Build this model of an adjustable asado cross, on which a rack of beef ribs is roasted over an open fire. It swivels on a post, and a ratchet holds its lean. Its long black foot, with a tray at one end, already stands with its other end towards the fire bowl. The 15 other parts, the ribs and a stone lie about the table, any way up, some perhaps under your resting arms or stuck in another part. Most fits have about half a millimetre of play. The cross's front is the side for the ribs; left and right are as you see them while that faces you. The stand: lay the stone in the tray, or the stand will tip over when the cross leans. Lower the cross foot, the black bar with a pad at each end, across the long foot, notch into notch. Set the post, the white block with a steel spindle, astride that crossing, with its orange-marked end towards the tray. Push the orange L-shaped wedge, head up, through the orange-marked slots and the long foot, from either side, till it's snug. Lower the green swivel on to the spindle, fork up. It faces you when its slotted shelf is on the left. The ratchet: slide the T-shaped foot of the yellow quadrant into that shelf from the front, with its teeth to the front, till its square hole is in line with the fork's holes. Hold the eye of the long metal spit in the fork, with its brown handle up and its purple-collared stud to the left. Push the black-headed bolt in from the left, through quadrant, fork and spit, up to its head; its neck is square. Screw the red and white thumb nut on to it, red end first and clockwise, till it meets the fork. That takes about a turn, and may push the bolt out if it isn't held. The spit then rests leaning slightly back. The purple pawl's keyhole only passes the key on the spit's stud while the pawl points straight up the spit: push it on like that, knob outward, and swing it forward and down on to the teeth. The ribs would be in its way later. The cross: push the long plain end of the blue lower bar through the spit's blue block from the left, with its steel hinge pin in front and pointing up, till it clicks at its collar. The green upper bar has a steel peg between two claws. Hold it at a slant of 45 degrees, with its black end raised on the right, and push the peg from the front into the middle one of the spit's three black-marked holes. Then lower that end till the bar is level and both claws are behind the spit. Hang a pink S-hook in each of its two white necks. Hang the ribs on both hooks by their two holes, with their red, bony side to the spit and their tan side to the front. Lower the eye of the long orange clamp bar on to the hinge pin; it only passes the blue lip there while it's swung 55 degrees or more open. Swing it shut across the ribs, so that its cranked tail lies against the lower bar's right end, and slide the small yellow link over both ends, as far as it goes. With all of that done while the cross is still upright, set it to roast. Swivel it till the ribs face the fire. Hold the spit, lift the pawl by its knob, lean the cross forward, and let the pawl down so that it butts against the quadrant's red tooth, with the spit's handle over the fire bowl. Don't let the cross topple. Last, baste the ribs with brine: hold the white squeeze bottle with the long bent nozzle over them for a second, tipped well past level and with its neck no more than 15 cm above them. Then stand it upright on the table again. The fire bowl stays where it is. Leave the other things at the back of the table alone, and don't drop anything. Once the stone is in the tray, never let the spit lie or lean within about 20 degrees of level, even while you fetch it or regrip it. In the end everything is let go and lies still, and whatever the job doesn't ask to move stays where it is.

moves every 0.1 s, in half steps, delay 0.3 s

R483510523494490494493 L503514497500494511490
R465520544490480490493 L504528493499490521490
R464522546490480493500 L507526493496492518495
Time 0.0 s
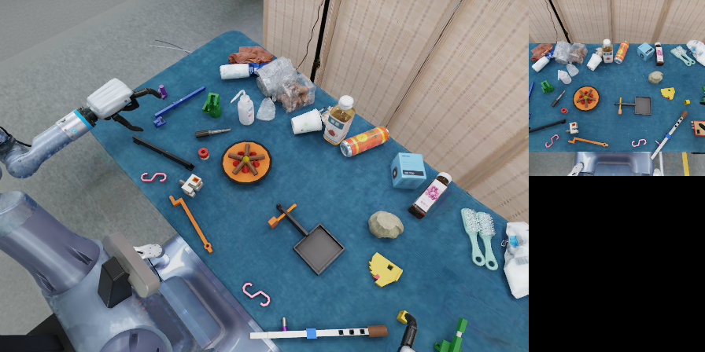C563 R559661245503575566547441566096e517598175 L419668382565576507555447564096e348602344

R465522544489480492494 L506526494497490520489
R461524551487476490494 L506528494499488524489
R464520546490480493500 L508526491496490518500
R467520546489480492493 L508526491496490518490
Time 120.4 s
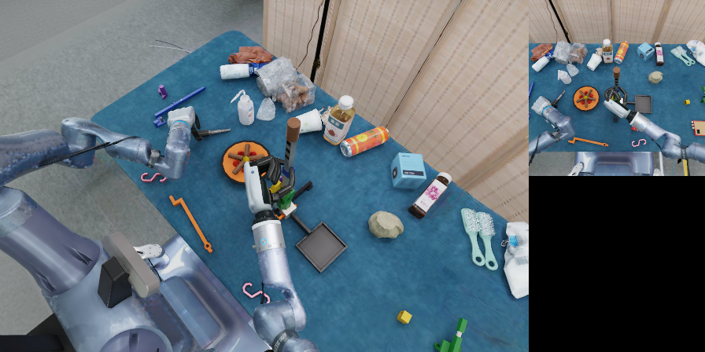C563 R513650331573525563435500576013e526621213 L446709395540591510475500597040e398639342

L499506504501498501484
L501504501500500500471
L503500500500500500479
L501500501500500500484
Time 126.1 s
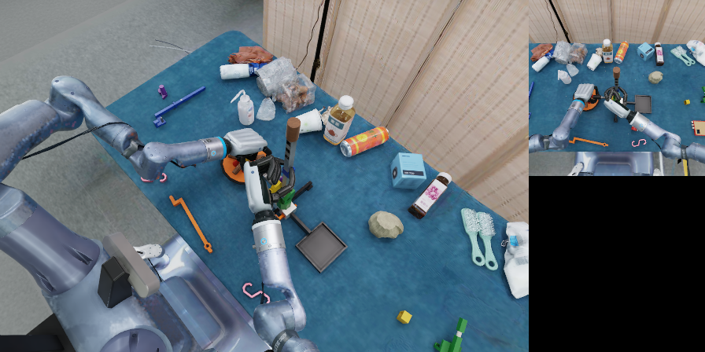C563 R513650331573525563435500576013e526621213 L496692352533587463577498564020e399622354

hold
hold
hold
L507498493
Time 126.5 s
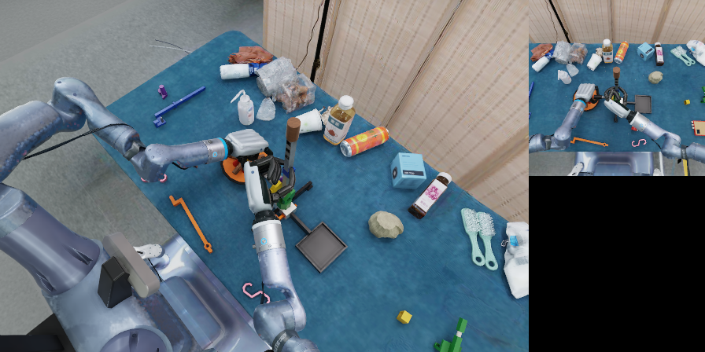C563 R513650331573525563435500576014e526621213 L496692351533587463576498564020e400622354

L511498489499504499490
L513498484
L514498480
L513500481
L508500489
L508498489
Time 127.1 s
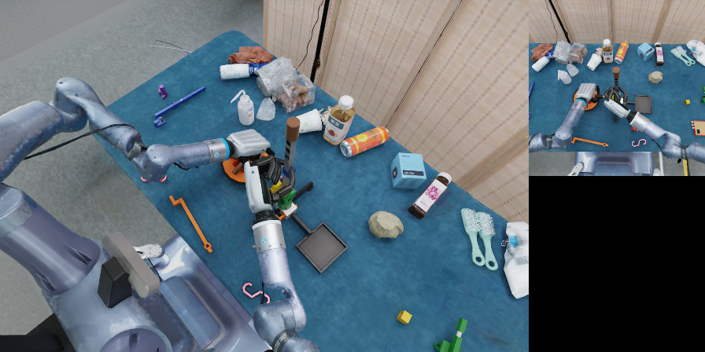C563 R513650331573525563435500576014e526621213 L498692350533587463577498564020e401623354

L510498490
L506500494
hold
hold
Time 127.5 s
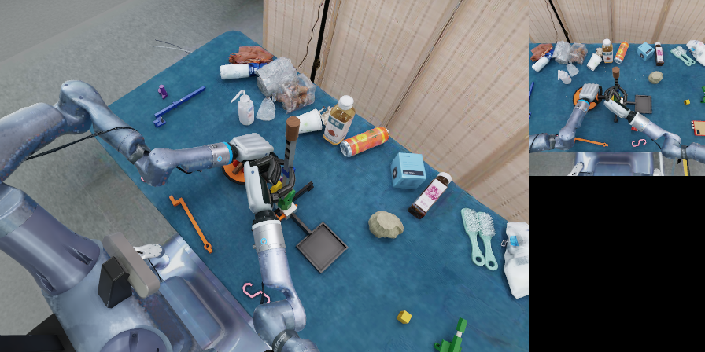C563 R513650331573525563435500576014e526621213 L500692347533586462578498563020e403623353

hold
L500500497500496497490
L501500493503494494490
L504500490501496496490
L507500490
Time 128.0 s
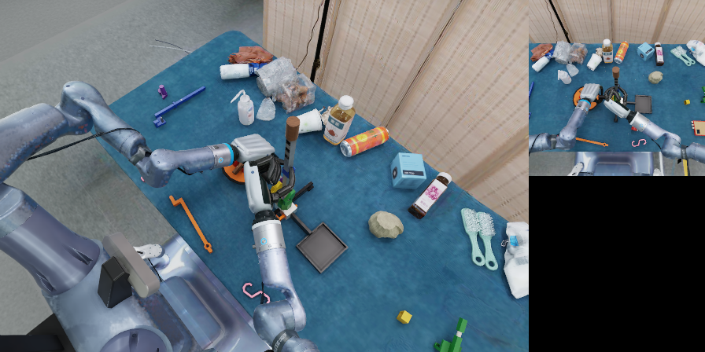C563 R513650331573525563435500576014e526621213 L500692347534586462577498563020e404624352

L507498493
L506498491
L510498490
L508500491
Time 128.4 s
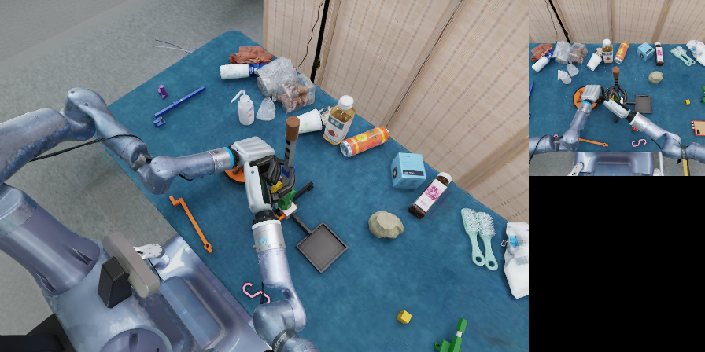C563 R513650331573525563435500576014e526621213 L501692345536586463576496565020e405626351

L504500496
hold
hold
hold
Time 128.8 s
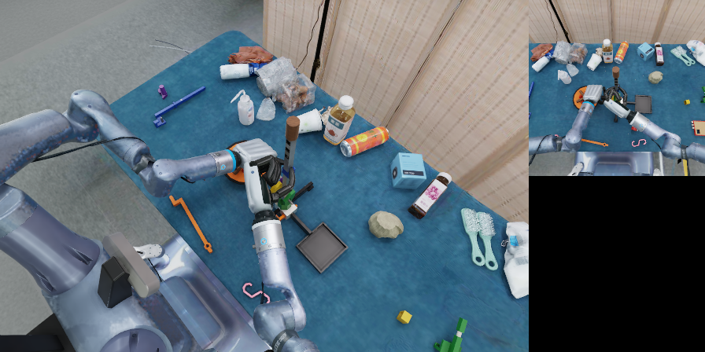C563 R513650331573525563435500576014e526621213 L503692343536586463576496565020e407627350

L504500499501502501490
L507500496
L510500490
L510500490
L506500494
L506500494
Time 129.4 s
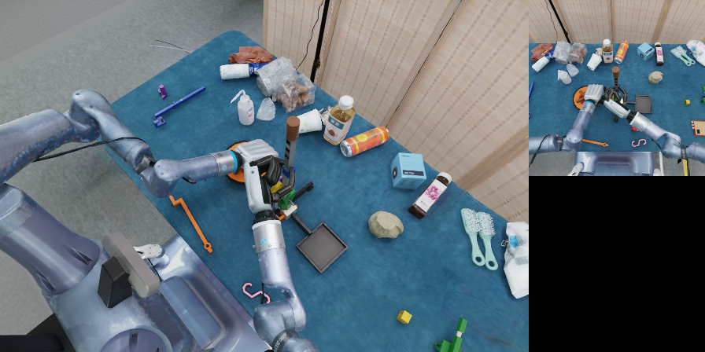C563 R513650331573525563435500576014e526621213 L504692343536586463576496564020e408627350

L508500491
L506500491
hold
hold
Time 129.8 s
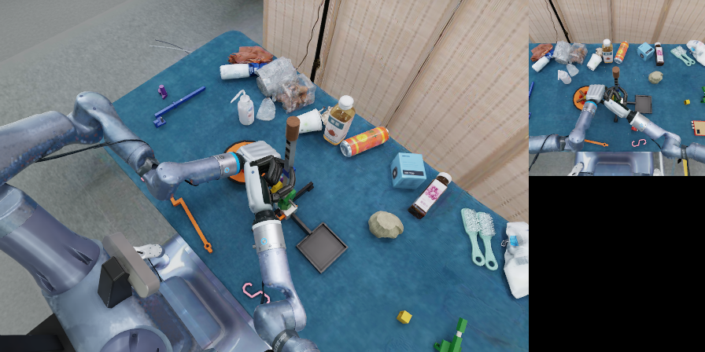C563 R513650331573525563435500576014e526621213 L505692341536586464576496564020e410627349

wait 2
R506500506496500504491
R513502510493500507491
R513502510492500509491
R507502507496500504491
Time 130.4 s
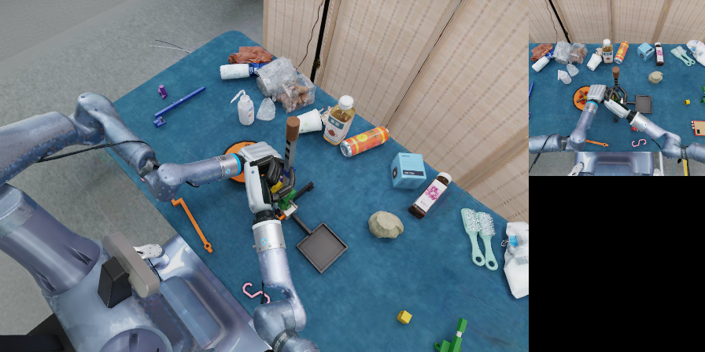C563 R514650331573526563435500576014e526621213 L505692341536586464576496564020e410627348

R507502507496500504491
R509502508494500506491
R513502510493500507491
R511502508493500507491
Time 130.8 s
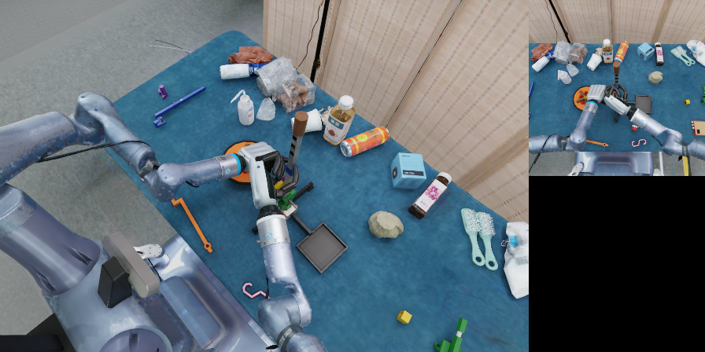C563 R516650333572532562435500576014e527618214 L505692341536586464576496565020e410627348

R506500506
hold
hold
hold
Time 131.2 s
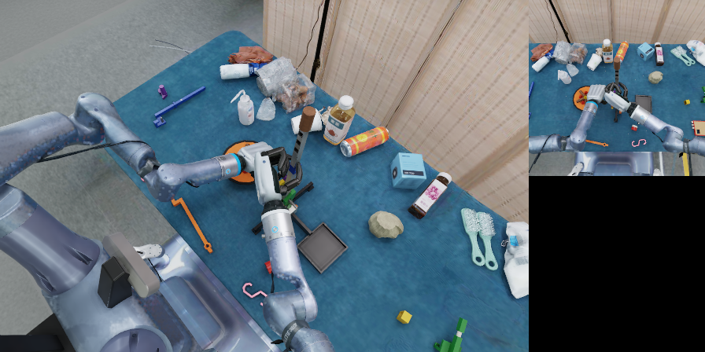C563 R517650335570538560435500576014e528616215 L505692341536586463576496564020e410627348

R500500500499500499514
R500500500500500500513
R500500500500500500509
hold
hold
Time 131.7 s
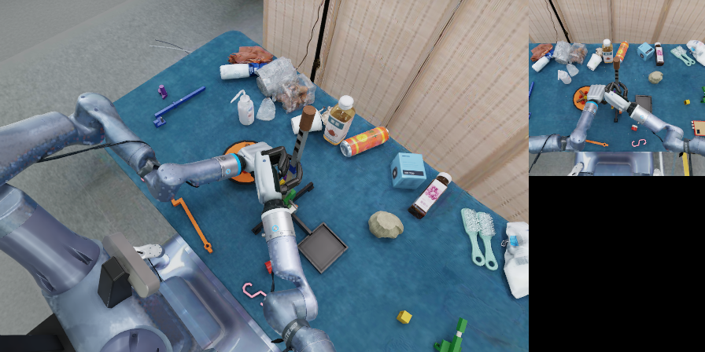C563 R517650335570538560435500576014e528615215 L505692341535586463576496564020e410627348

hold
R497500492500500500523
R493498485500500500523
R477494469496502504515
